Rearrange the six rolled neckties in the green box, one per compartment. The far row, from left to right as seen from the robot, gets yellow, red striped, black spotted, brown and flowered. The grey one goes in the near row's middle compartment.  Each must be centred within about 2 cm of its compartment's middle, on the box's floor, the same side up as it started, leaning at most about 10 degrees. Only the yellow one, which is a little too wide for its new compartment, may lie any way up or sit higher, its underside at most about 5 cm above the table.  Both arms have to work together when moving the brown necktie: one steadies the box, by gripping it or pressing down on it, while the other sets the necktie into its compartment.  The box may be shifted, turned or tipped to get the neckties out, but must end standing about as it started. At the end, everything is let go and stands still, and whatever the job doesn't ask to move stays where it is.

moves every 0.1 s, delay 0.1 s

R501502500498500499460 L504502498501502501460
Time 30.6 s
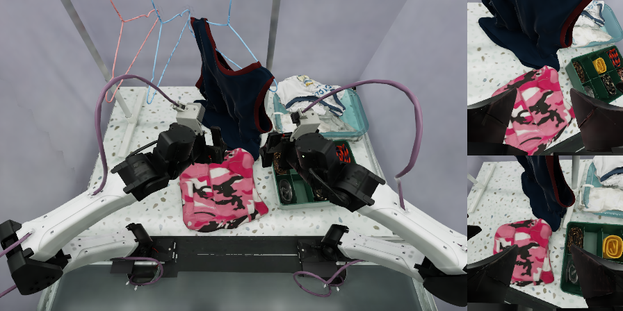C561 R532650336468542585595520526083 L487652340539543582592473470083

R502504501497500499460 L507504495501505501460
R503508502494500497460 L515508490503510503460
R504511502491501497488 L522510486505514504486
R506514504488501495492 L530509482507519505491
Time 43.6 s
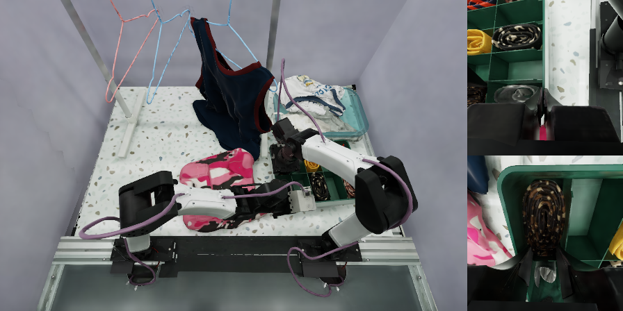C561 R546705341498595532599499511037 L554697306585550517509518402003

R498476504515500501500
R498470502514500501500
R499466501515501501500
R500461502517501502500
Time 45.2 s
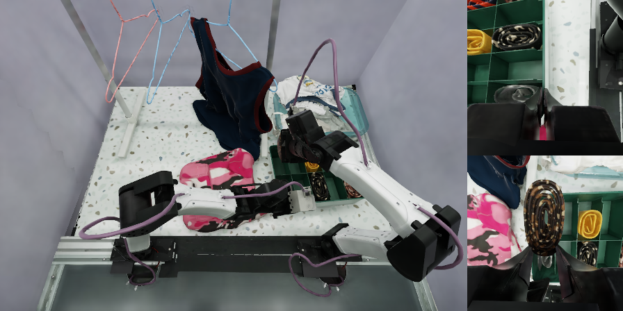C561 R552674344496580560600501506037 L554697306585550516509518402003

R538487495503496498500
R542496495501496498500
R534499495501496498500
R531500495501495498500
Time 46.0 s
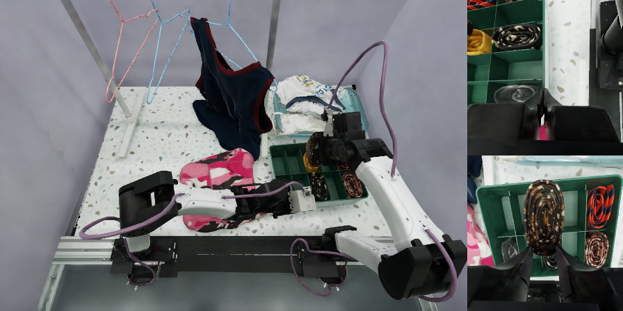C561 R578679340499584555600499503037 L554697306585550516509518402003

R526491506506493499500
R529490508507493499500
R525490507506495499500
R515496506506493499500
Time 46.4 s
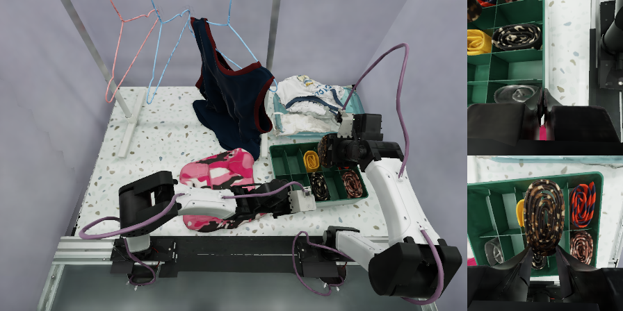C561 R587679341499583556600499503036 L554697306585550516509518402003

R510501506506493499500
R509504506506494499500
R509501507506495499500
R506498508506496499500
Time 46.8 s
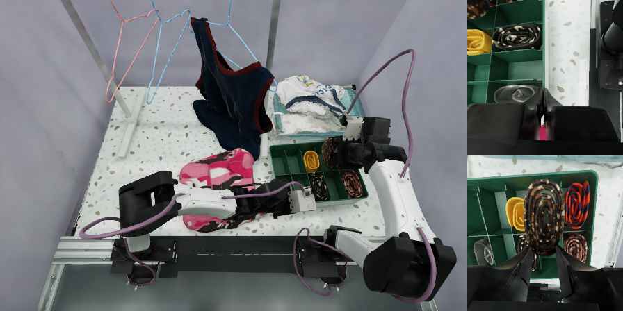C561 R589683340497583556600500506036 L554697306585550516509518402003

R502497509506496499500
R501499508505496499500
R501501507505497499500
R501500506505497499500
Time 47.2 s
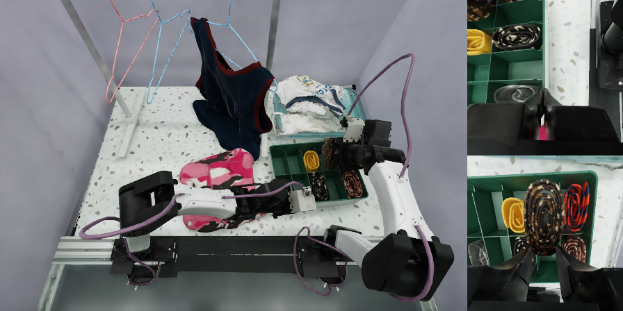C561 R590685341496582557600500508036 L554697306585550516509518402003

R501499506505498499500
R501494507505498499500
R501491507505498499500
R501490507505498499500
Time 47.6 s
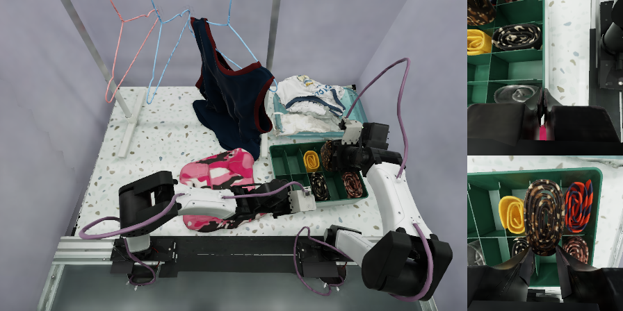C561 R590687341496582557600500508036 L554697306585550516509518402003

R501490506505498499500
R501490506505498499500
R501491506504498499500
R501491505504498499500
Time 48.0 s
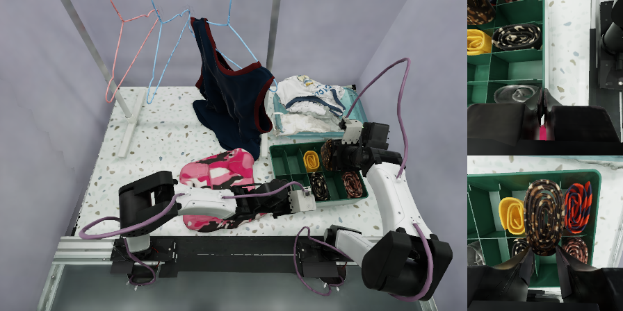C561 R590687341496582557600499508036 L554697306585550516509518402003

R501491505504498499500
R501491505504498499500
R501491505504498499500
R500491505504498499500
R500491505504499499500
R500491505504499499500
R500491504503499499500
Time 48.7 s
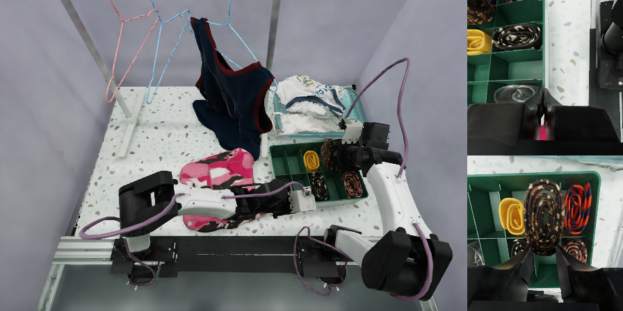C561 R590687341496581558600499509036 L554697306585550516509518402003

R500492504503499499500
R500492504503499499500
R500492504503499500500
R500492504503499500500
R500492504503499500500
R500492503503500499500
R500492503503500499500
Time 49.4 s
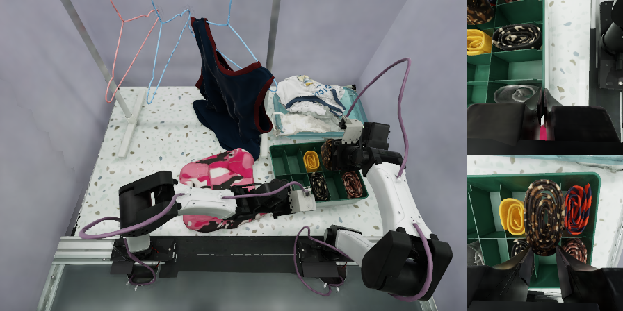C561 R590687342495581558600499509036 L554697306585550516509518402003

R500492503503500499500
R500492503503500499500
R501494505503500499500
R501497507503500499500
R502499508
R501500507
R501501504
R500503502
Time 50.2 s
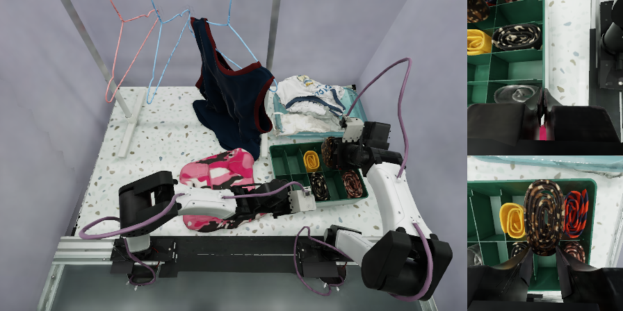C561 R590686343496579561600498509036 L554697306585550516509518402003

R500503501
R500503501
R500503500
R500503500
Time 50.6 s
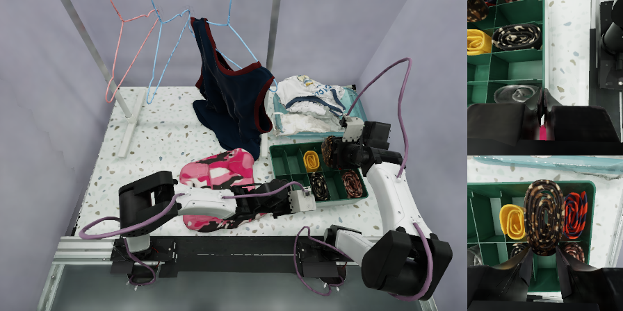C561 R590686344496579561600498509036 L554697306585550516509518402003

R500503500
R500503500
R500503500
R500503500
R500502499
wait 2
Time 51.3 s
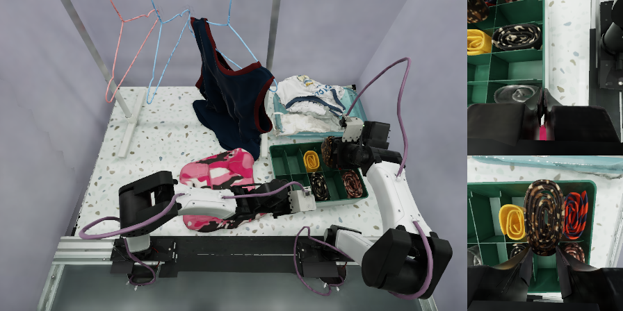C561 R590687344496580560600499509036 L554697306585550516509518402003

hold
R501505499498500500500
R501510499496500501500
R501513499495500501500
R500514499494500501500
R499511499495500501500
R499510499495500500500
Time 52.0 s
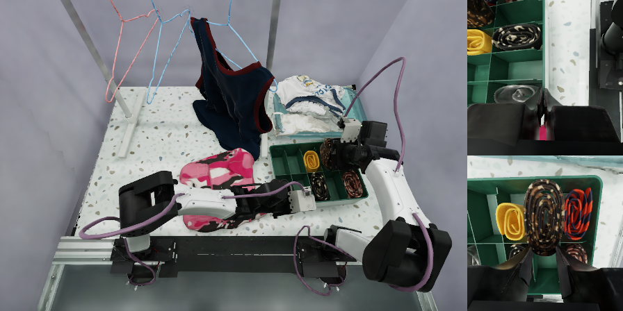C561 R590690344495583556600500509036 L554697306585550516509518402003

R499509500495500499500
R499509501495500499500
R499505501497500499500
R499502501
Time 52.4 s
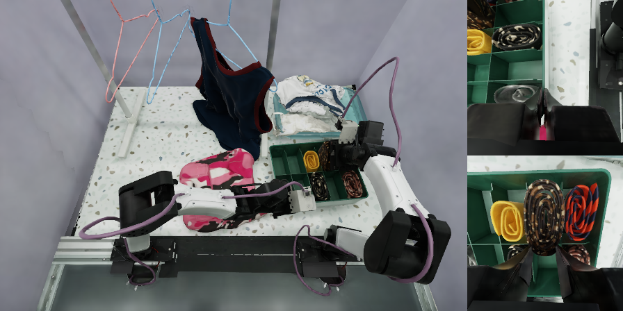C561 R590694343494585552600501510036 L554697306585550516509518402003

R500498501
R499497501
R499498501
R499498501
R499498501
R499498501
R499498500
R499498500
R499498500
R499498500
R499498500
R499498500
R500498500
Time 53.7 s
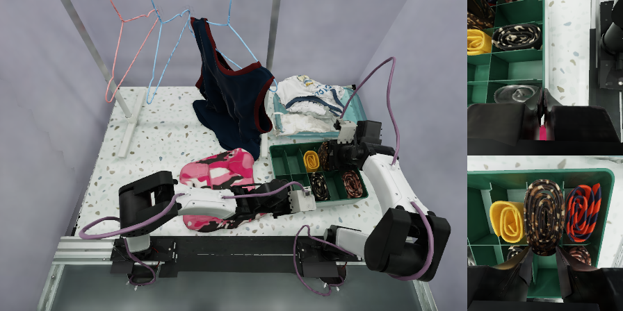C561 R590694344495585552599500510036 L554697306585550516509518402003

R500498500
R500498500
R500503502497501500500
R500508503495501499500
R500512504493501499500
R501512505494501499500
R503509505496501499500
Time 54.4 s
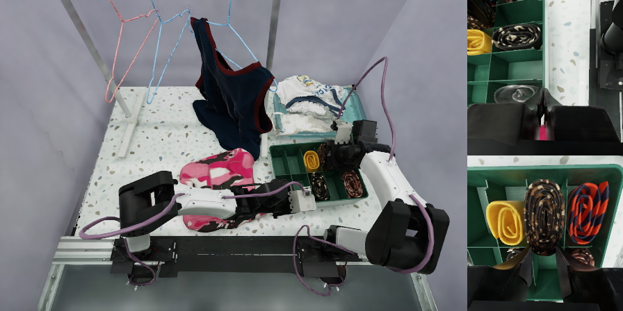C561 R590698344495589546600500510036 L554697306585550516508518402003

R502505505497501500504
R502504505
R502505505
R501505505
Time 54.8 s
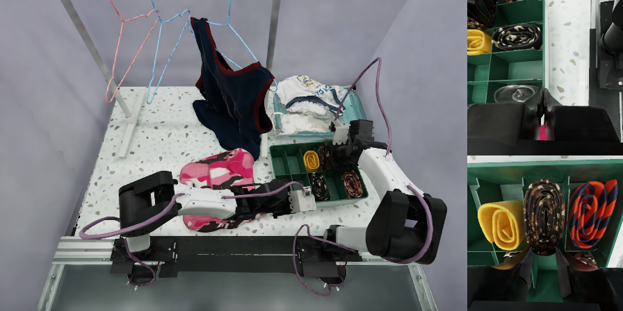C561 R590700344495590544600500509036 L554697306585550516508518402003

R501506505
R501505504
R501505502
R501504501
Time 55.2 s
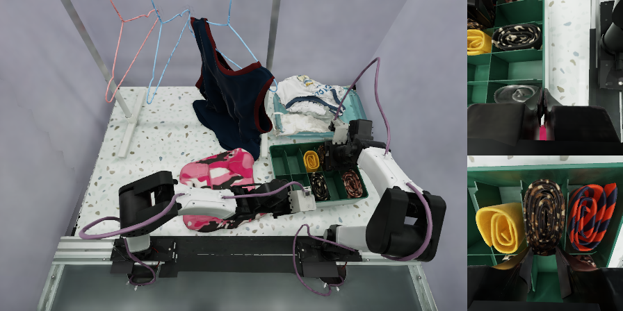C561 R590701345496590544600500509036 L554697306585550516509518402003

R500504501
R500504501
R500504501
R500504501
R500504501
R500504501
R500503501
hold
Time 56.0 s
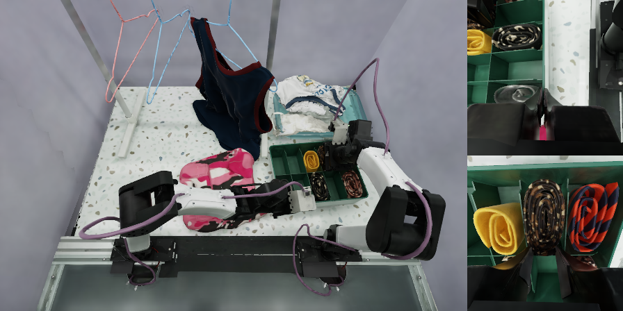C561 R590702345496590544600500509036 L554697306585550517509518402003

hold
hold
hold
R500499501500500500514
R500498501500500500506
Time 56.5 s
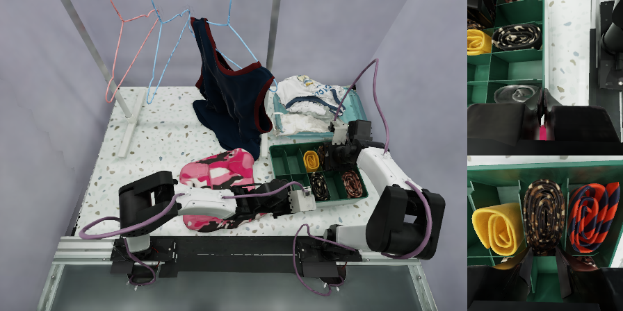C561 R590702345496590544600500509037 L554697306585550517509518402003

R500498500
R500498498
R500498497
R500498497
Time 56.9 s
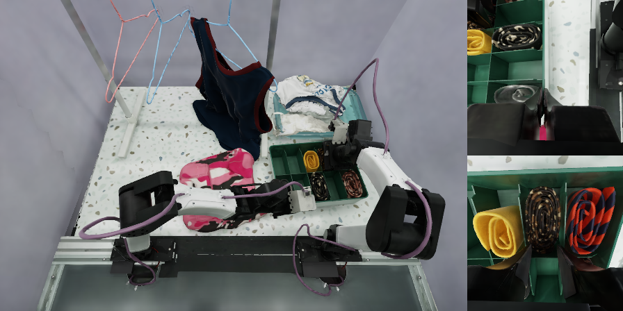C561 R590702346496589545600500509042 L554697306585550517509518402003

R500499497
R500499497
R500499497
R500498497
R500498497
R500498497
R500498497
R500498497
R500498497
R500498497
R500498499
hold
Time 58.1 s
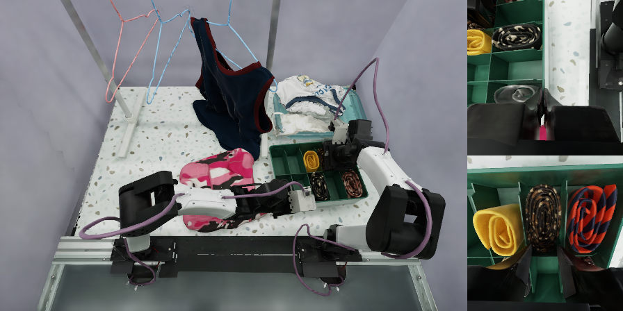C561 R590701345496590544600500509042 L554697306585550517509518402003

hold
hold
hold
R500497500
R500494500
